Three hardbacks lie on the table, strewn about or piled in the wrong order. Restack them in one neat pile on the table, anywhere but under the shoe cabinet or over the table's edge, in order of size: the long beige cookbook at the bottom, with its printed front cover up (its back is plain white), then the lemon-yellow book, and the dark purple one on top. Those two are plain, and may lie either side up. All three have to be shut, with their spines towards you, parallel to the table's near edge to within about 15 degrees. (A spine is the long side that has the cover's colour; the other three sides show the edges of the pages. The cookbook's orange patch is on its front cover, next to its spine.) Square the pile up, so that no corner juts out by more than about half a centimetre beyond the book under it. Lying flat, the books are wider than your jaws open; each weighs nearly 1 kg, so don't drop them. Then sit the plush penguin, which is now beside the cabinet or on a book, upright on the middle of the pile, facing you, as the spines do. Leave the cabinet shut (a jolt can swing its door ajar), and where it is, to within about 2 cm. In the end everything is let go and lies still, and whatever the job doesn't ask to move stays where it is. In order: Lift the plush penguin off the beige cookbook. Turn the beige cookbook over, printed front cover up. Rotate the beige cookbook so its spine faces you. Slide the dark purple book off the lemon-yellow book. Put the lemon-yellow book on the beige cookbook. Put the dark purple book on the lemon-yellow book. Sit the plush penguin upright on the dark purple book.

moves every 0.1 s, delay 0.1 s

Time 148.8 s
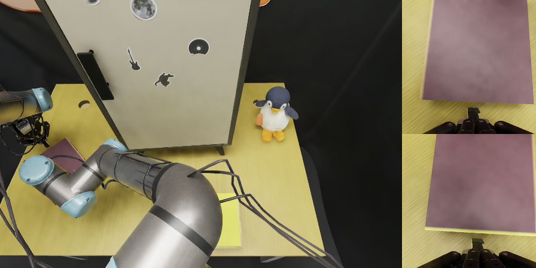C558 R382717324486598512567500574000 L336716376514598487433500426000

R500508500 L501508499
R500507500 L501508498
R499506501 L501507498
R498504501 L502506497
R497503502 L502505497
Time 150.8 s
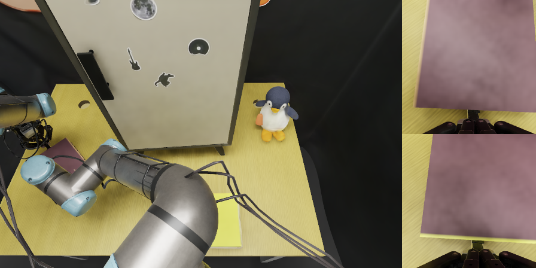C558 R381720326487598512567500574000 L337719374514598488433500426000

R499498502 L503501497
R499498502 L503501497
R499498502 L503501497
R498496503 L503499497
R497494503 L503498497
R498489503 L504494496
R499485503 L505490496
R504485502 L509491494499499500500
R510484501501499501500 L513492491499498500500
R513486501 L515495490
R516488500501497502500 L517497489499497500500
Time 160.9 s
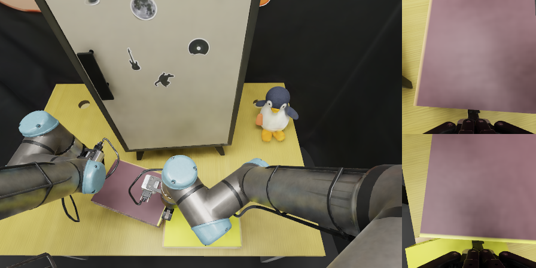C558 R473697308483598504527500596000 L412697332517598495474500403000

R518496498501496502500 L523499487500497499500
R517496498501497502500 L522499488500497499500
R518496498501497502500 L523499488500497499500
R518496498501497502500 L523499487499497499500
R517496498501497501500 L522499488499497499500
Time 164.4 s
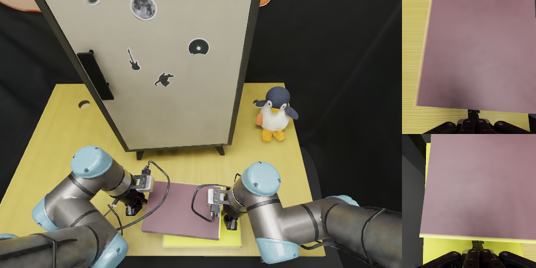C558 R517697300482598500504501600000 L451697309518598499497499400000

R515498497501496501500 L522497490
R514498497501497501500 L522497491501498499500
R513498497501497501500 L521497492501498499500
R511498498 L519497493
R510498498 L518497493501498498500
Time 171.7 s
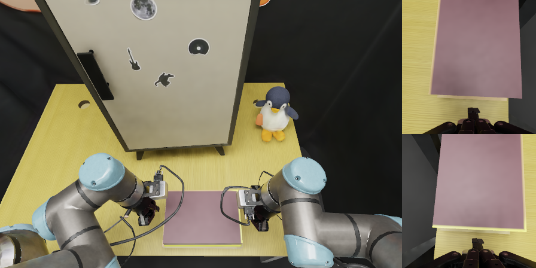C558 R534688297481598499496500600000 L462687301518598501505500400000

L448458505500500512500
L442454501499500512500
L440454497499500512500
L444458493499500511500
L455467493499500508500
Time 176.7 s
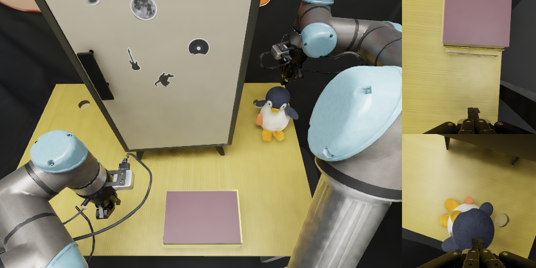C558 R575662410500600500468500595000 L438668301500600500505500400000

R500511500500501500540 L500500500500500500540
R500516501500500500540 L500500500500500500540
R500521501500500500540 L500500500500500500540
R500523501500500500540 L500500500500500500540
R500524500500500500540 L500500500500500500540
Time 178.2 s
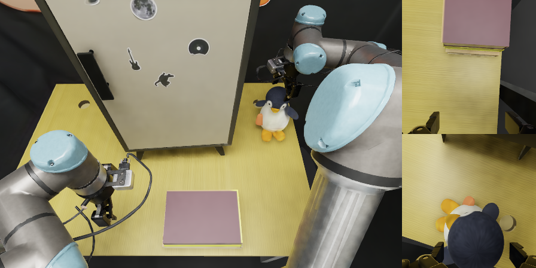C558 R575676410500600500469500595088 L438668301500600500505500400088

R500510500
R500509500
R500508501
R500507501
R500506501
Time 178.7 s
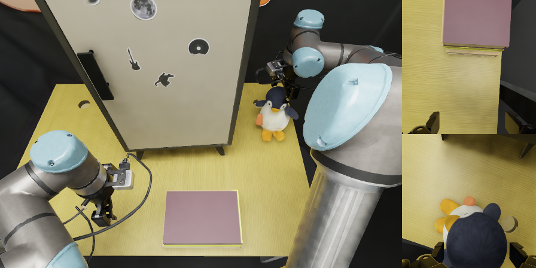C558 R575679410500600500469500595088 L438668301500600500505500400088

R500506500
R500506500
R500505500
R500505500
R500505500
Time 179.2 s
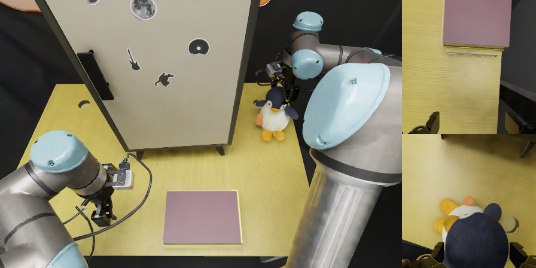C558 R575681410500600500469500595088 L438668301500600500505500400088

R500505500
R500505500
R500505501
R500505501
R500505501
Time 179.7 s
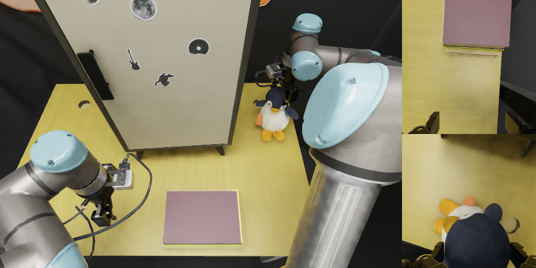C558 R575682410500600500469500595088 L438668301500600500505500400088

R500504500
R500503500
hold
hold
hold
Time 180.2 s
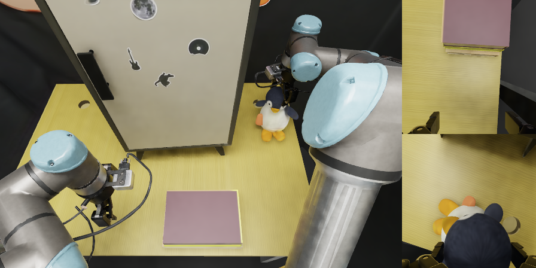C558 R575683410500600500469500595088 L438668301500600500505500400088

hold
R500500500500500500460
R500500500500500500460
R500500500500500500460
hold
R500500500500500500460
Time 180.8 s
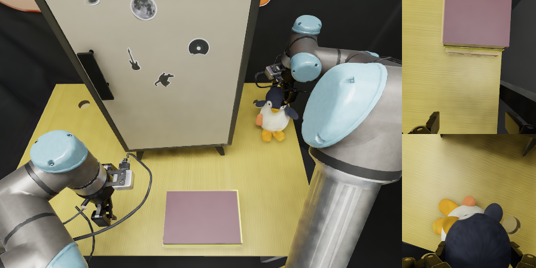C558 R575683410500600500469500595081 L438668301500600500505500400088

R500500500500500500460
R500500500500500500460
R500500500500500500460
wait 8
R500497500
R500494500
R500480500
R500466500
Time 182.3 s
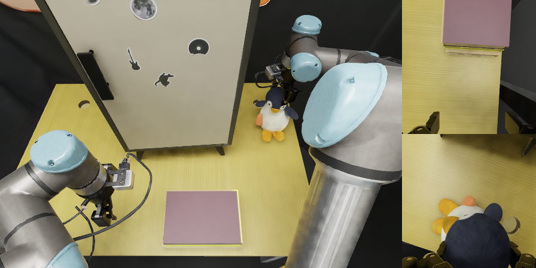C558 R575683410500600500469500595078 L438668301500600500505500400088

R500453500
R500443501
R500439501
R500437500
R500436500
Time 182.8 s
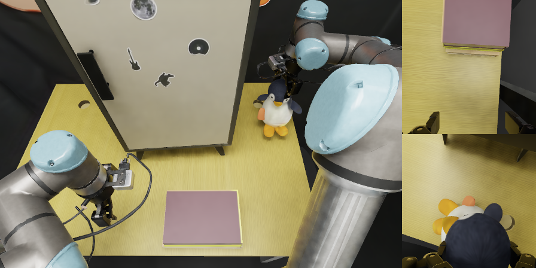C558 R575671410500600500469500595078 L438668301500600500505500400088

R500436500
R500450500
R500465500
R500478500
R500487501
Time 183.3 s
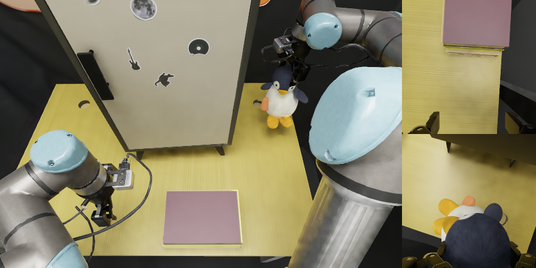C558 R575656410500600500469500595078 L438668301500600500505500400088

R500492501
R500494501
R500495500
R500497500
hold
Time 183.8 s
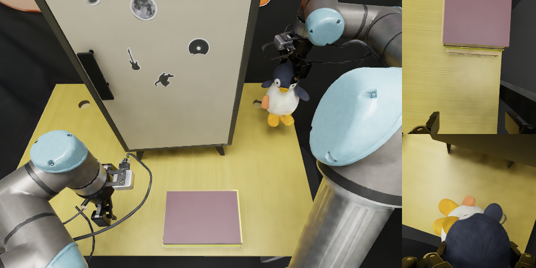C558 R575653410500600500469500595078 L438668301500600500505500400088

hold
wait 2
R499499494
R495491477
R490482451
R484474422
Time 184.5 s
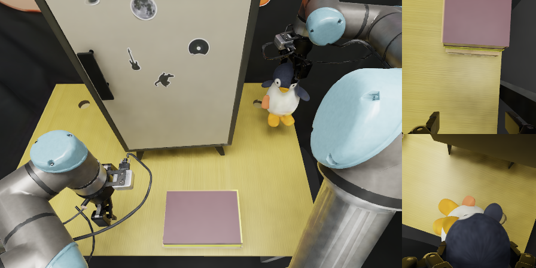C558 R574652408500600500469500595078 L438668301500600500505500400088

R478471395
R474474374
R479482397
R478490392
R479498394
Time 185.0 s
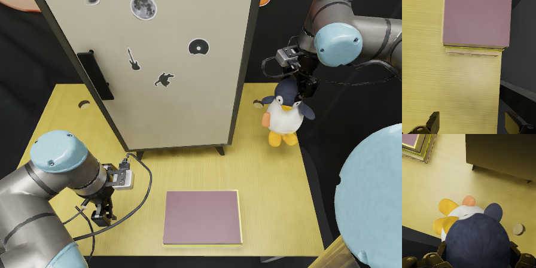C558 R568644379500600500469500595078 L438668301500600500505500400088

R480503398
R483505415
R489506441
R493505464
R496503481
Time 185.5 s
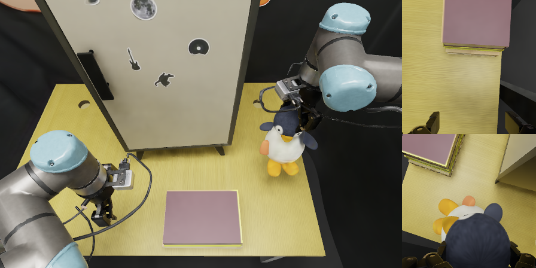C558 R563644352500600500469500595078 L438668301500600500505500400088

R498502491
R499502496
R499501498
hold
hold
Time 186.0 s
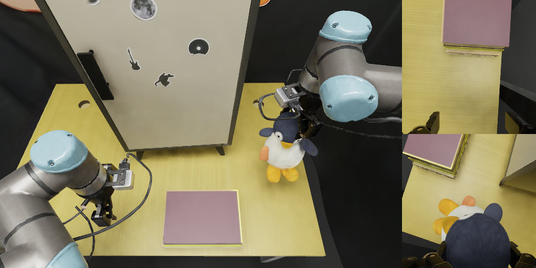C558 R563644349500600500469500595078 L438668301500600500505500400088

hold
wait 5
R491501498
R467501491
R433502478
R397503460
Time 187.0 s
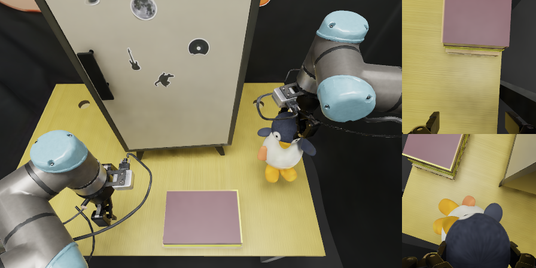C558 R560644348500600500469500595078 L438668301500600500505500400088

R369504438
R391503446
R384504429
R386505415
R412504429
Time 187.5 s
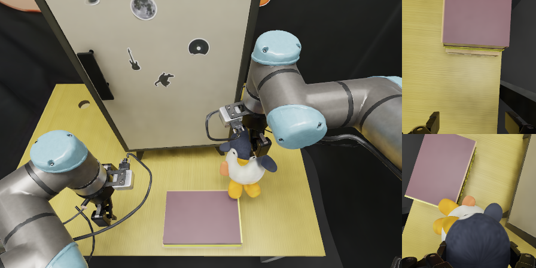C558 R527645334500600500469500595078 L438668301500600500505500400088

R415504421
R427504423
R442503433
R460502450
R476501468
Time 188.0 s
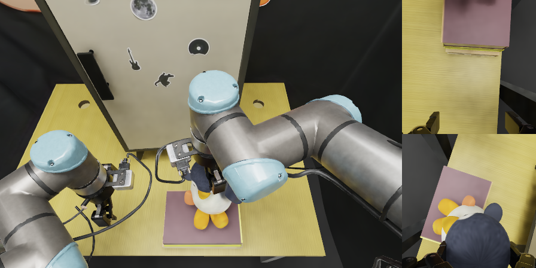C558 R501646312500600500469500595078 L438668301500600500505500400088

R488501483
R495500491
R498500496
R499500497
hold
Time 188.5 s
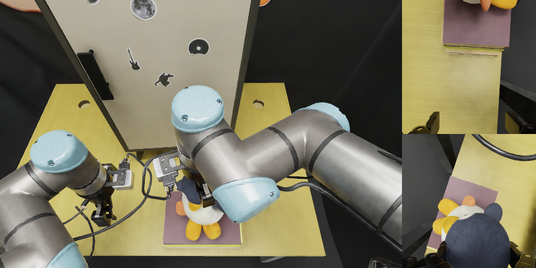C558 R497647306500600500469500595078 L438668301500600500505500400088

hold
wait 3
R501503501
R501505501
R501507501
R501508501
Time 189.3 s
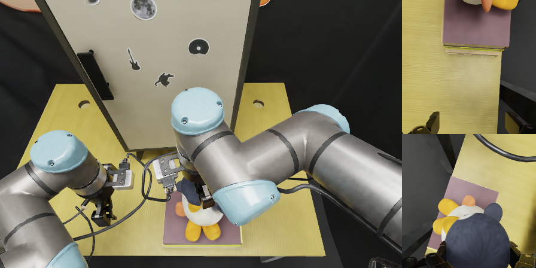C558 R497647305500600500469500595078 L438668301500600500505500400088

R500508501
R500508501
R500508501
R500507500
R500507500
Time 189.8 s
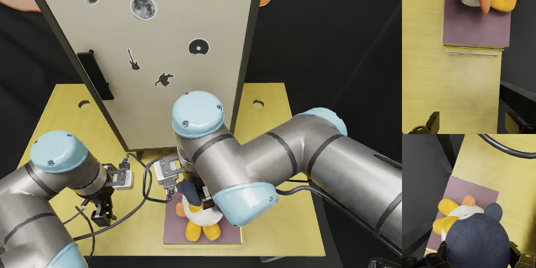C558 R497649305500600500469500595078 L438668301500600500505500400088

R500506500
R500506500
R500505500
R500505500
R500505500
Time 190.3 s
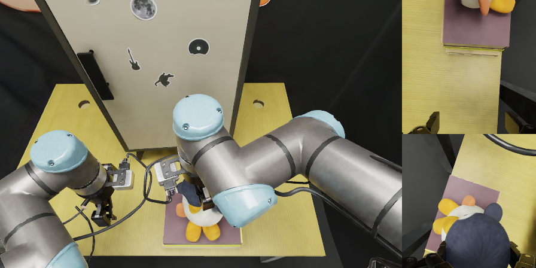C558 R497651305500600500469500595078 L438668301500600500505500400088

R500505500
R500505500
R500504500
R500504500
R500504500
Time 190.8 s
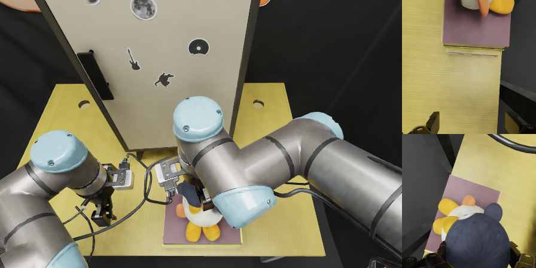C558 R497652305500600500469500595078 L438668301500600500505500400088

R500503500
R500503500
R500503500
R500503500
R500503500
R500502500
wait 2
R500501500500500500514
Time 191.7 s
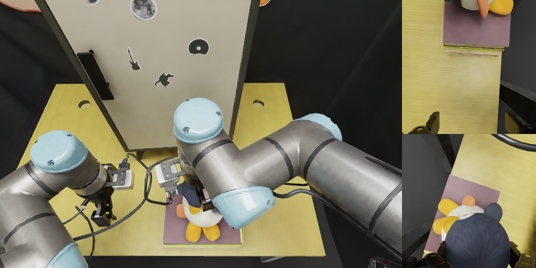C558 R497653305500600500469500595078 L438668301500600500505500400088

R500501500499500500510
R500501500499500500510
R501501500499500500510
R501501500500500499510
hold
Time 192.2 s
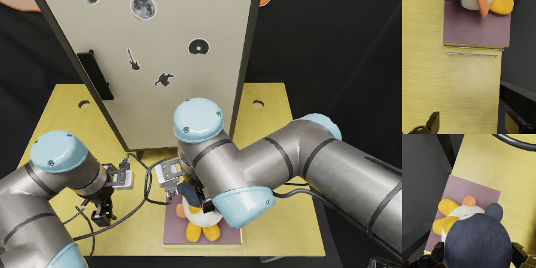C558 R497653305500600500469500595088 L438668301500600500505500400088

hold
hold
hold
hold
hold
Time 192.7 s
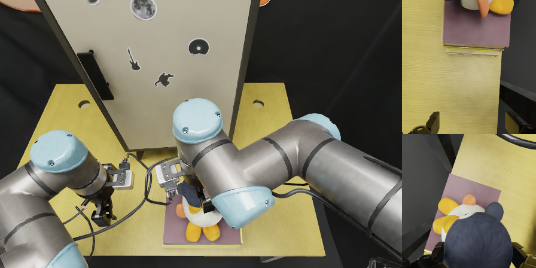C558 R497653305500600500469500595087 L438668301500600500505500400088

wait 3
R500498500
R500495500
R500480500
R500466500
R500453500
R500445500
R500441500
R500440500
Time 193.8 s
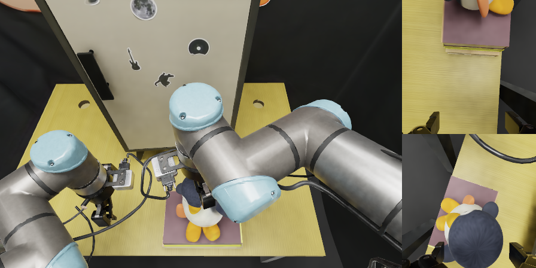C558 R497643306501600500469500595087 L438668301500600500505500400088

R500439499
R500440499
R500440499
R500440499
R500452499
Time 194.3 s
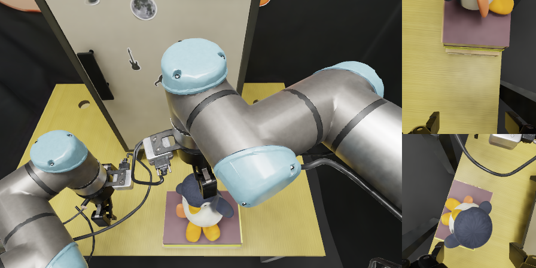C558 R497627306501600500469500595087 L438668301500600500505500400088

R500463499
R500477499
R500487499
R500493500
R500496500
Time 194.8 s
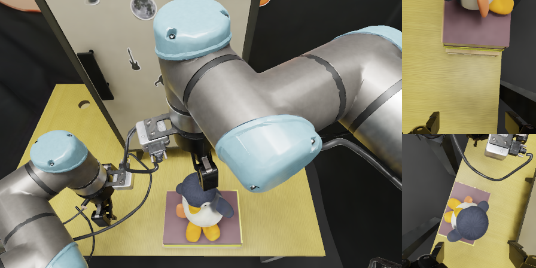C558 R497615306501600500469500595087 L438668301500600500505500400088

R500498500
hold
hold
hold
hold
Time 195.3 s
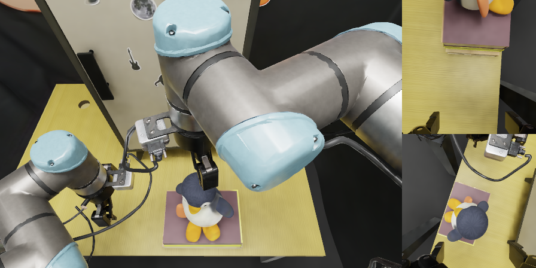C558 R497614306500600500469500595087 L438668301500600500505500400088

hold
hold
hold
hold
hold
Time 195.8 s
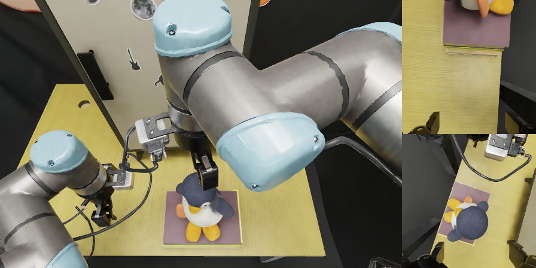C558 R497614306500600500469500595087 L438668301500600500505500400088

hold
hold
hold
hold
hold
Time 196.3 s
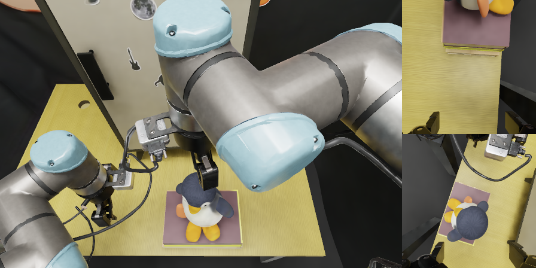C558 R497614306500600500469500595087 L438668301500600500505500400088

done
